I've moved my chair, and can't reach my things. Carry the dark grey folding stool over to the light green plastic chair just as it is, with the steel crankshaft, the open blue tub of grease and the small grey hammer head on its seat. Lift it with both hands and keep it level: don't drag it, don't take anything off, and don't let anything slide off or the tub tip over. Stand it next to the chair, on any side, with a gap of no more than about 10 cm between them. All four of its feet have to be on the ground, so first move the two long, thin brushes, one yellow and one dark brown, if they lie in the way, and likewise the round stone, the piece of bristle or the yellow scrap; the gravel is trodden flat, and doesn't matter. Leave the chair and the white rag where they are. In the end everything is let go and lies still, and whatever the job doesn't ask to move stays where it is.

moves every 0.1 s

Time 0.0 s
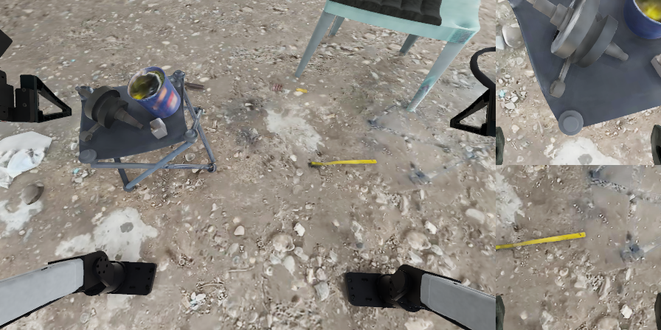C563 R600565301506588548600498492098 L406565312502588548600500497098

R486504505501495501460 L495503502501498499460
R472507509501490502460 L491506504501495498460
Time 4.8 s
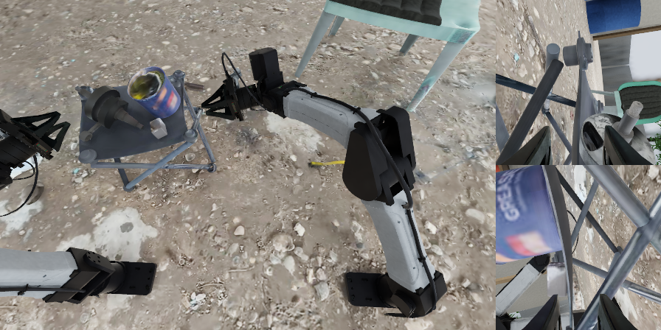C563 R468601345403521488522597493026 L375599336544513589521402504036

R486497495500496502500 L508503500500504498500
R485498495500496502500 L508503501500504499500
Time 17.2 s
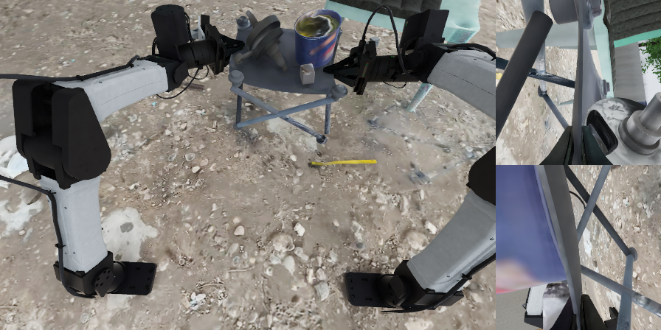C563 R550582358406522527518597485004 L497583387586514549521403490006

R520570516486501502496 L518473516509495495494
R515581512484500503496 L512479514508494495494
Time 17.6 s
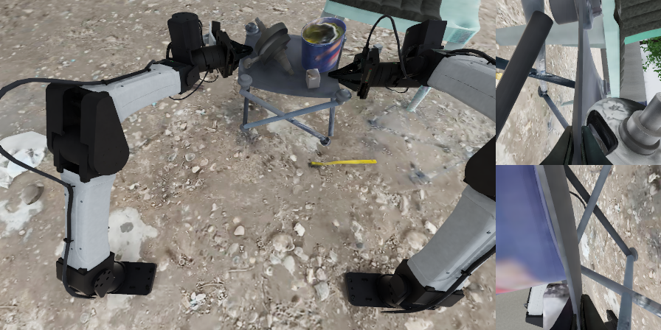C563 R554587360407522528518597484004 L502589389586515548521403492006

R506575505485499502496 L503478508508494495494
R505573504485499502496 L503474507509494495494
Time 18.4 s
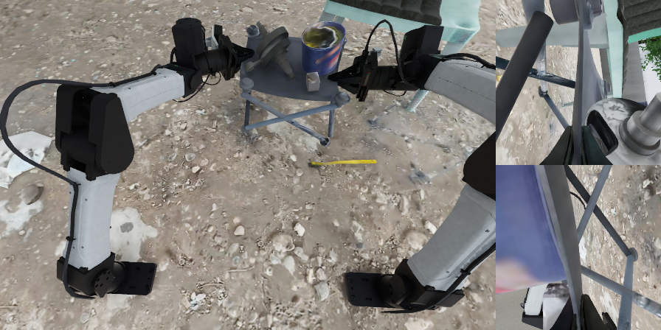C563 R555589361407522529519597485004 L503591390587514548521403490006

R503571501482499503496 L500481504505494496494
R502570502483499503496 L499480504505493496494
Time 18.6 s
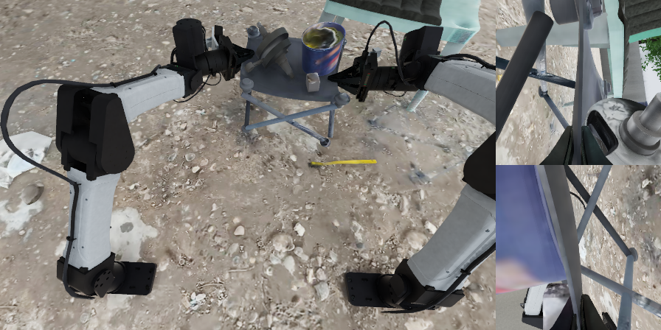C563 R555590361407522529519597486004 L503592390587514548521403490006

R502570502483499503496 L499480504505493496494
R502572501482499503496 L498487504503494497494
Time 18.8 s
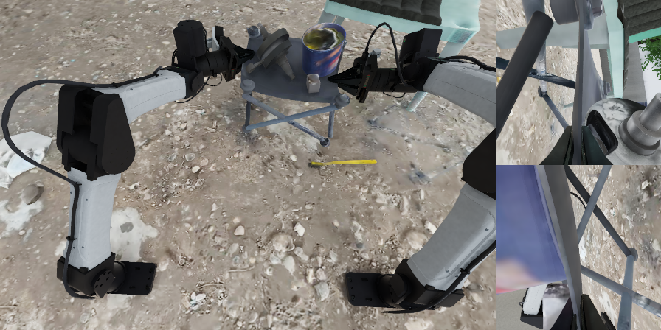C563 R556591361407521529518597487004 L504592390586513549521403489006

R500575500481499503496 L497493504502494497494
R498575499482500502496 L496496505503495496494
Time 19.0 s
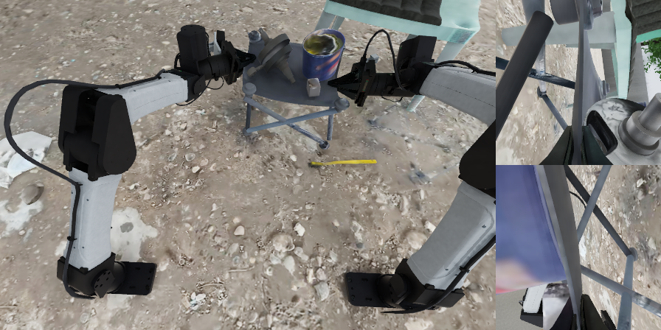C563 R557595361406520528517598486004 L504596389586514550522403490007

R496564501486500500496 L495500506501496497494
R496553503488501499496 L495503505499497498494
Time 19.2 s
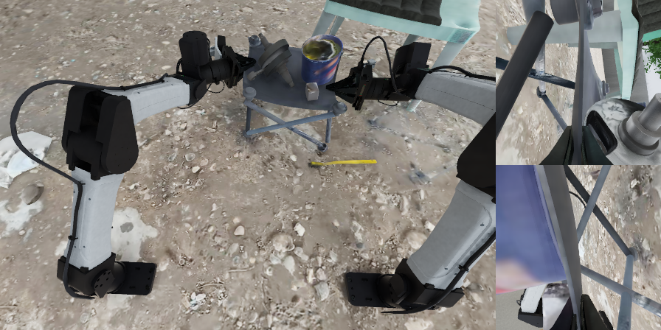C563 R557598361406520528517597485004 L504599389586515549522403491007

R496546503489501499496 L495496505500496497494
R496537506493501498496 L495500504499497498494
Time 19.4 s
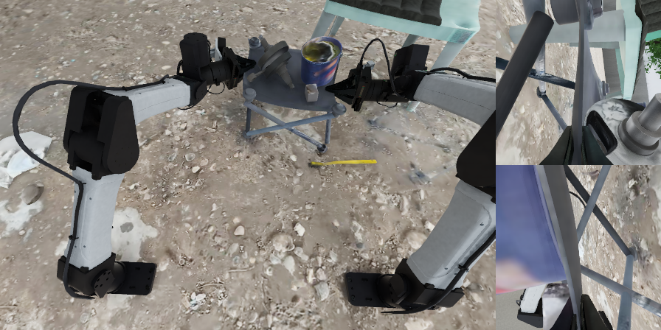C563 R557599361406520528517597485004 L504599390586515549522403491007

R496531509496501497496 L495505504498497498494
R496527511498501496496 L495509504496497499494
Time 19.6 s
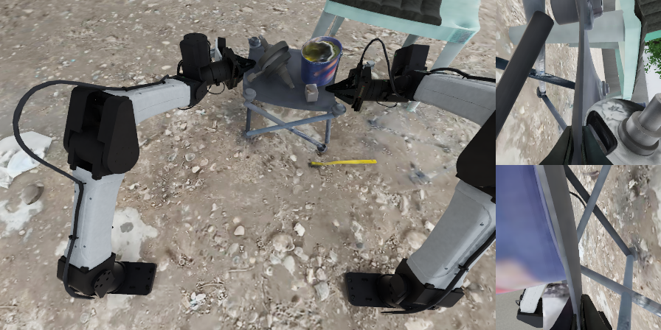C563 R557599361406520528517598485004 L504599390586515550522403491007

R496526511498502496496 L495511504496497499494
R495525511498501496496 L496513504495498499494
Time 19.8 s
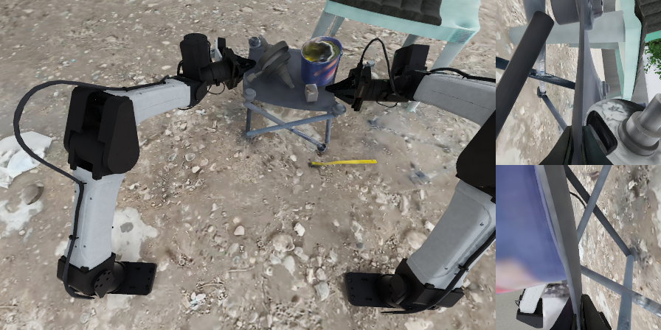C563 R557599361406520528517598486004 L504600390585515550522403491007

R495525511498501496496 L496516503495498500494
R496524511498501497496 L496519503494498500494
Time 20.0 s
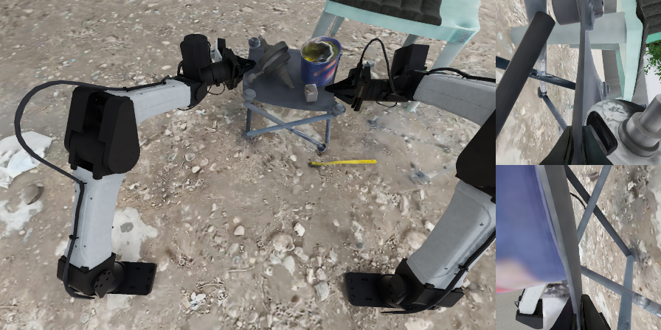C563 R557599361406521528517597486004 L504600390585515550522403492007

R496523511499501497496 L497520502494499500494
R496522511499501497496 L497521502494499501494
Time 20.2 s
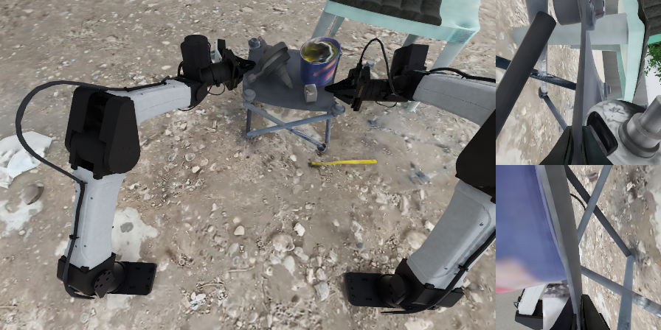C563 R557599361407522529518597486004 L504601390585515550522403493007

R496522510499501497496 L497522501494499501494
R497522510 L497521501495500501494
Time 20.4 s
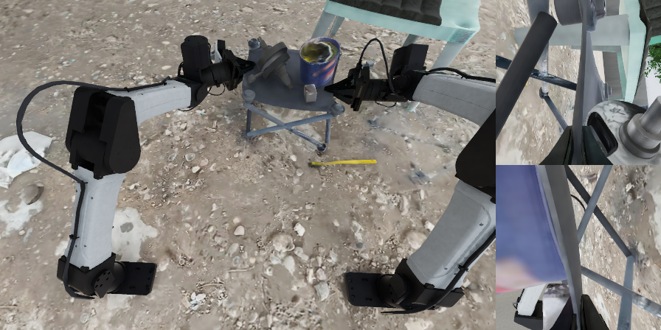C563 R556599361407522529518597486004 L504601390585515551522403494007

R497521510 L498520501495500501494
R497521510 L498519500495500501494
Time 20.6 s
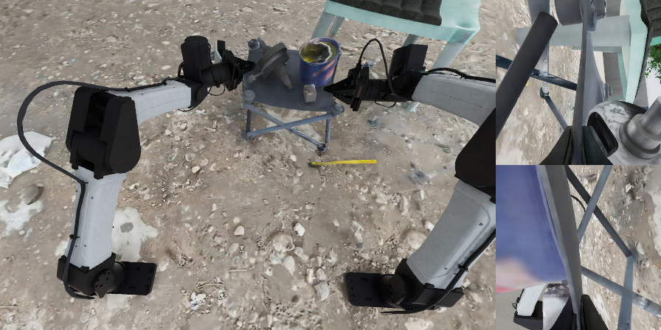C563 R556600362407522529519597486004 L504602391585516551522403494007

R498520509 L498518500496500501494
R498518508 L498517499496501501494
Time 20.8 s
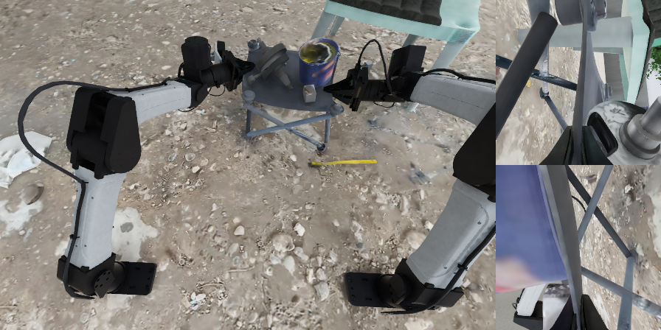C563 R556600362407521529518597486004 L504602391584516552522403495007

R499516507 L499516499496501501494
R500515505499502497496 L499515499496501501494
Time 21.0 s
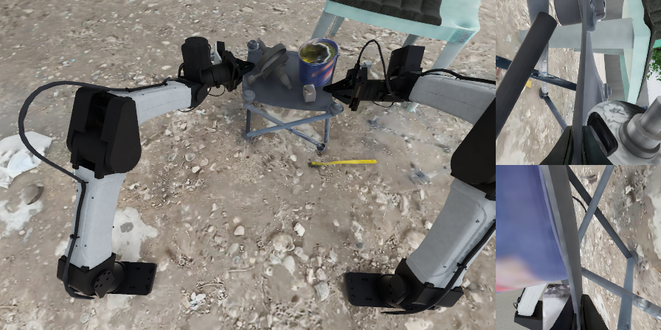C563 R556601363406521528517597486004 L503603391584516552522403495007

R501514504499502497496 L499514499497501501494
R501513503499502497496 L500513498497501500494
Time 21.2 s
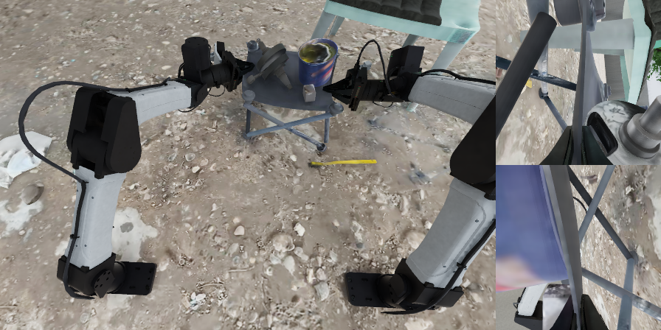C563 R556601363406521528517597486004 L503603391584517552522403495007

R501513503499502497496 L500512498497501500494
R501513503499502497496 L500513498497501501494
R501512502499502497496 L500512498497501501494
R501512502499502497496 L500511498497501500494
R501512502499502497496 L500511498497501500494
R501511502499502497496 L500511498497501500494
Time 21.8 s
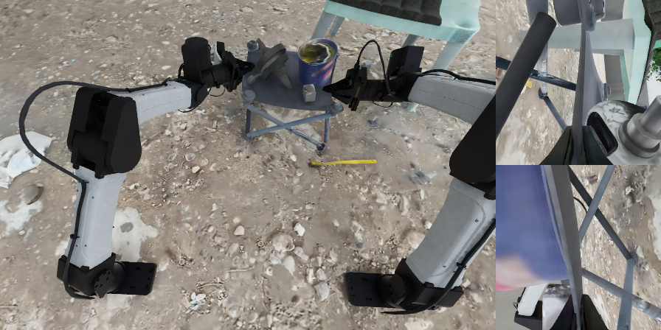C563 R556601363406521529517598486004 L503603391584516552522403495007

R501511502499502497496 L500511498497501501494
R501511502499501497496 L500511498497501501494
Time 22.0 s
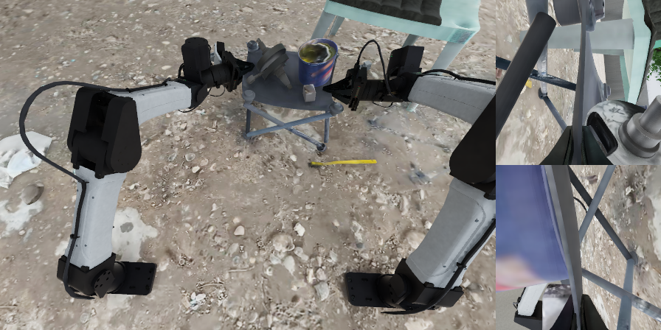C563 R556601363406521529517598486004 L503603391584516552522403495007

R501511502499501497496 L500510498
R501510502499502498496 L500510498
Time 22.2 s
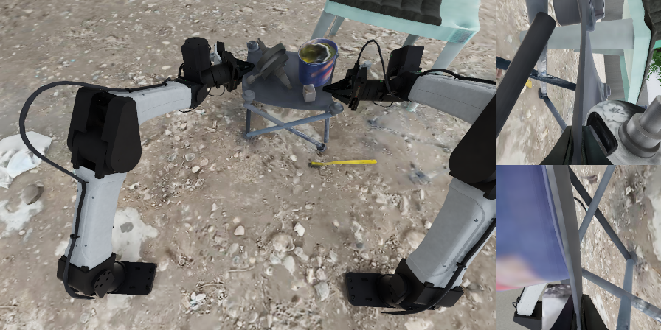C563 R556601363406521528518598487004 L503603391584516552522403495007

R501510502 L500510498
R500510501 L500510498
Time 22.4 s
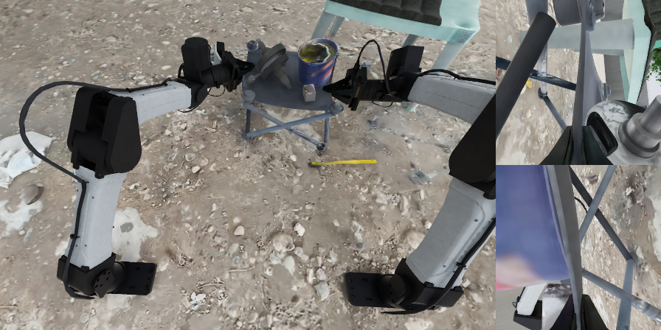C563 R556601363406520528517598487004 L503603391584516552522403495007

R500510500498501498496 L500510498
R501510500497501498496 L500509498
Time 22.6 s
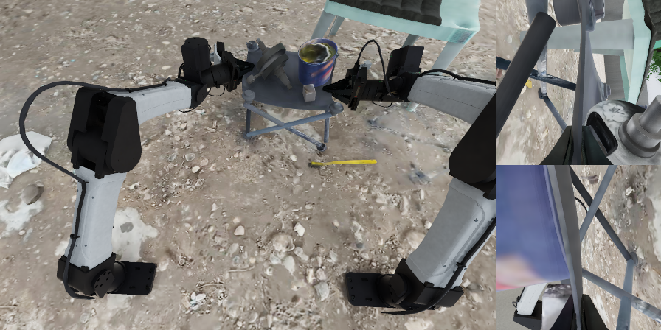C563 R556601363406520528517598487004 L503603391584516552522403495007

R501509501498501498496 L500509498
R500509501498501498496 L500509498
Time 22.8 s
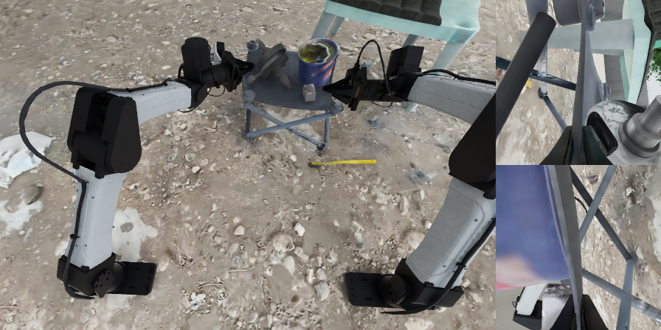C563 R556601363406520528518598488004 L503603391584516552522403495007

R500509501498501498496 L501509498
R501508501498501498496 L500508498
R501508501498501498496 L500508498
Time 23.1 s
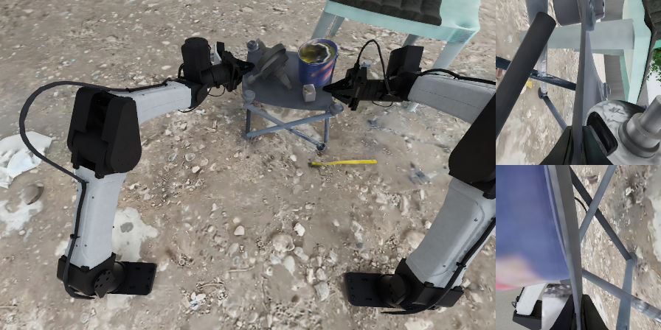C563 R556601363406521528518598488004 L503603391584516552522403495007

R500508501 L500508498
R500508501 L501508498
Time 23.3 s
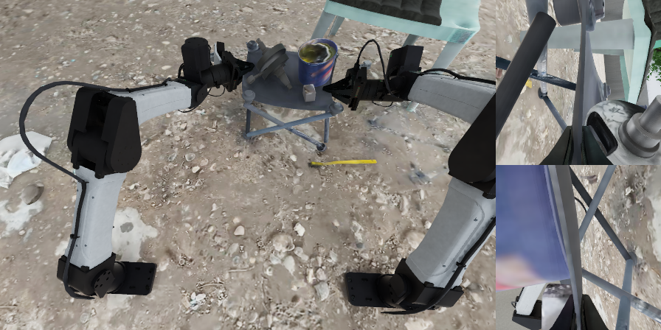C563 R556601363406521528518598487004 L503603391584516552522403495007

R501508501 L500508498
R501508501 L500508498
R500507501 L500508498
R500507501 L500508498
R500508501498502499517 L500508498498501500520
R501508501498502499517 L500508498498501500520
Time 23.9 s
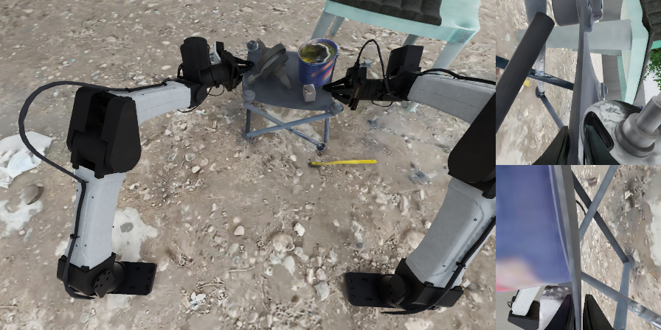C563 R557602365407522530521597492014 L502601392585514551519402496018

R500507499495502500512 L501510498499501502514
R499501493492500504500 L507518497499500506500
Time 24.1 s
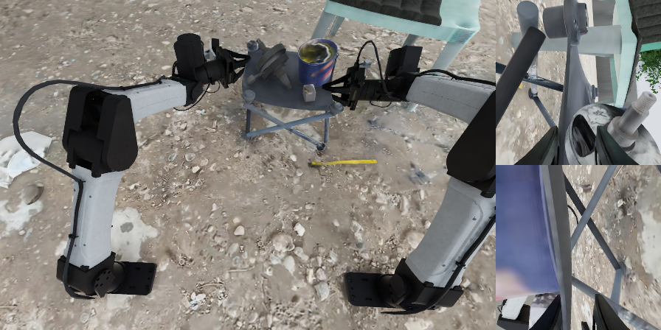C563 R557603365408524531523597493021 L500600392585512551516401497026

R499500493491500504500 L512520496500500506500
R499500493492499504500 L509519497501499506500
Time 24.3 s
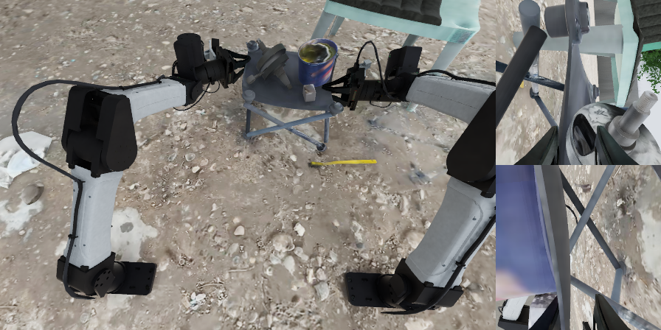C563 R557603365408524531522597491021 L500600392585513551517402497026

R504494492494499506500 L502513500501500504500
R510488491496498507500 L495507501501501502500
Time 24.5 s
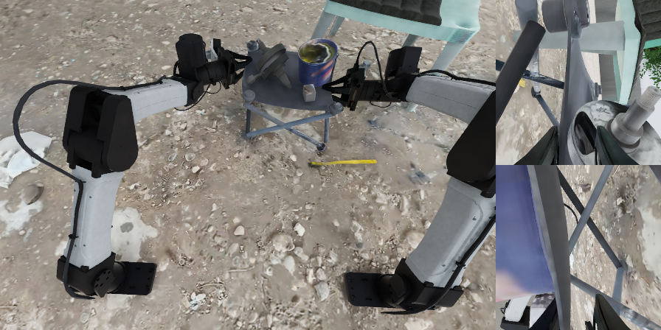C563 R557603365408524531522597489021 L501600392585514551519402495026

R524486488497500508500 L479502503500502500500
R534482485499501509500 L467499504500503499500
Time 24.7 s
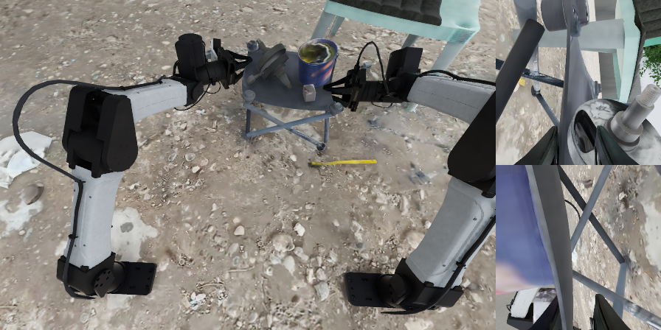C563 R558603363407521529518597487021 L500600392586513549518402495026

R533484488501501507500 L468499504
R540476484503505505500 L461492498500498499500
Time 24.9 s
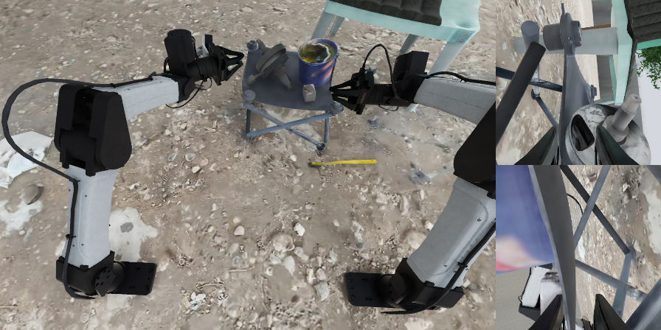C563 R562602361406518528514598484021 L493597393586512550517402494026

R544467480505509502500 L460489489499497500500
R544462477504510500500 L464486484498497500500
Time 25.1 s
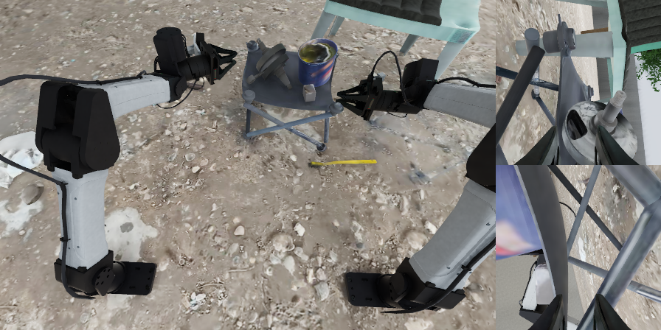C563 R569604357408520534513597478021 L488594391585512552517402494026

R535449479508508500500 L466484486499496500500
R517447486513503500500 L477495492499497500500
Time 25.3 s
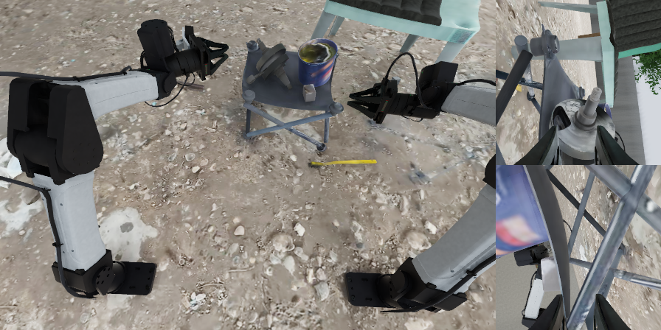C563 R574601354410521539512596476021 L483588389584510554517402493026

R507454492513500501500 L488508496
R503464496511499501500 L494519499496500501500
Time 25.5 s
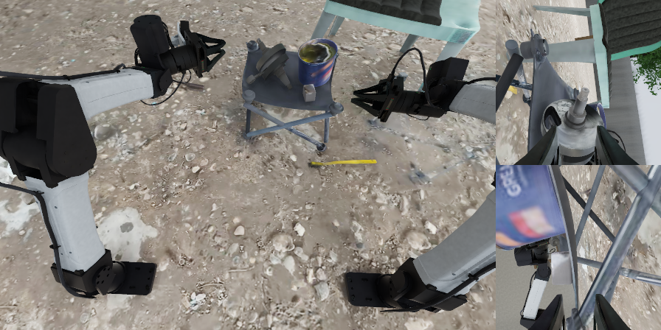C563 R575599353411521540513597479021 L482586389583509554517402492026

R502469497509498502500 L495523500495500501500
R502468497509498502500 L495520500496500501500
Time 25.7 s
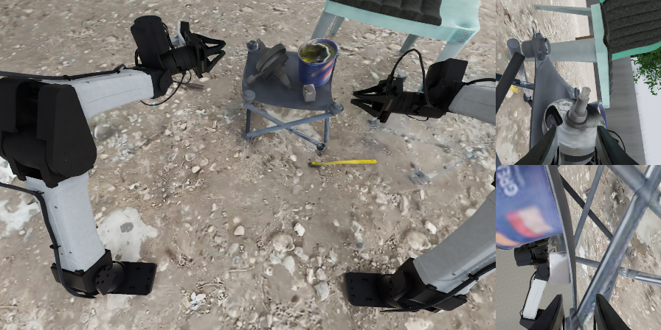C563 R575599353411521540513597479021 L482586389583510554517402492026

R502467497509498502500 L495520500496500501500
R502468498509498502500 L495518501496500501500
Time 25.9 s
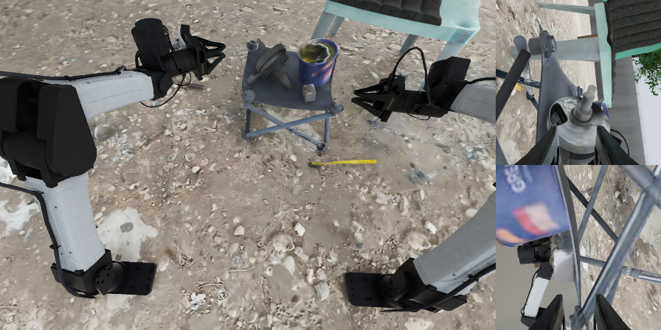C563 R575597353410519540513597481021 L481588388583511554517402493026

R502473499507499502500 L496513502
R502483501505499501500 L498511502
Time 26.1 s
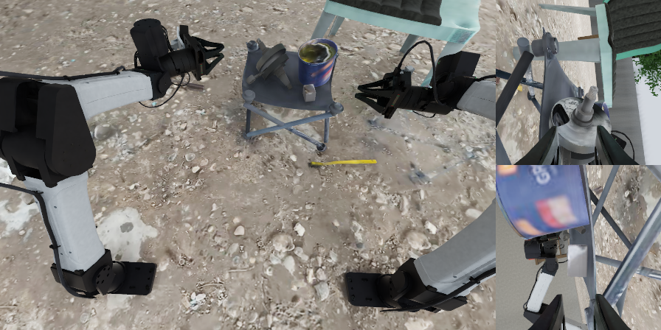C563 R575592352410517540512598485021 L480588389583511554517402494026

R502492501 L500511501
R501497501 L501511501
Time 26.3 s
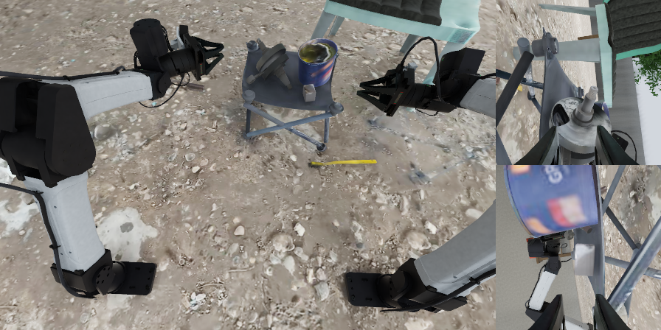C563 R575591352410516540512598486021 L480588389583511554517402494026

L501510501
R500501501 L501510501
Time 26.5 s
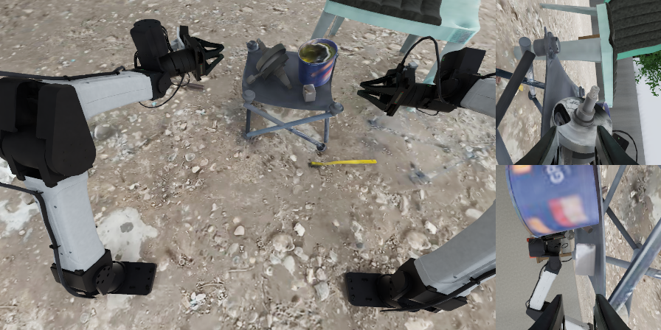C563 R575591352410516540512598487021 L480589389583511554517402494026

R500502501 L501509501
R500502501 L500506501
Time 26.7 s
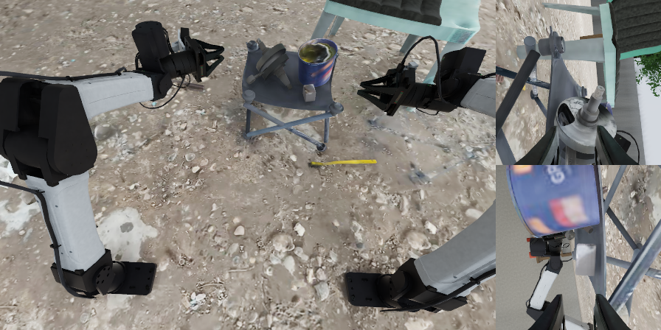C563 R575590352410516540512598487021 L480590389583512554517402495026

R500502501 L500503500
R500502501
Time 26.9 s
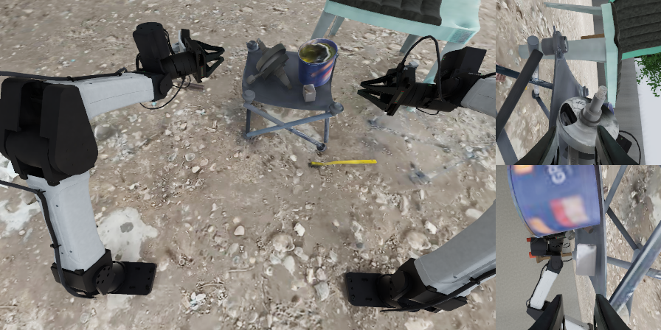C563 R575590352410516540512598487021 L480591389583513554518402496026

R500503501
R500503501
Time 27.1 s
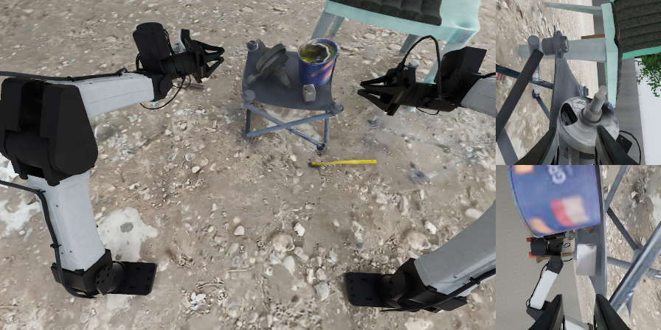C563 R575590352410516540512598487021 L480591389583513554518402496026

R500503501
R500503501
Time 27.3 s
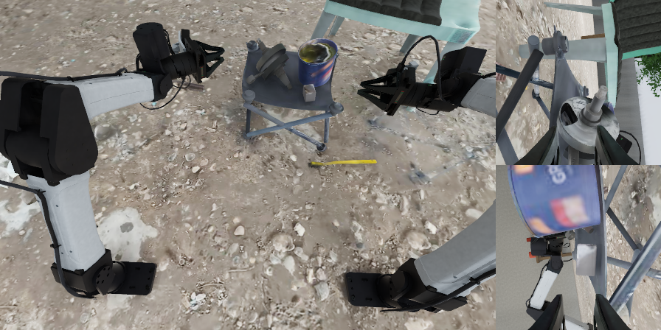C563 R575590352410516540512598487021 L480591389583513554518402496026

R500503500
R500503500
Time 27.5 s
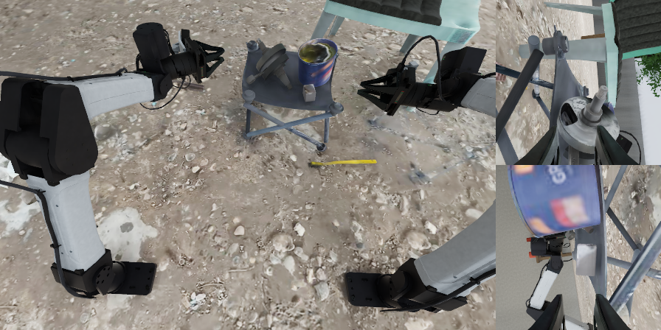C563 R575590352410516540512598487021 L480591389583513554518402496026

R500503500
R500502500
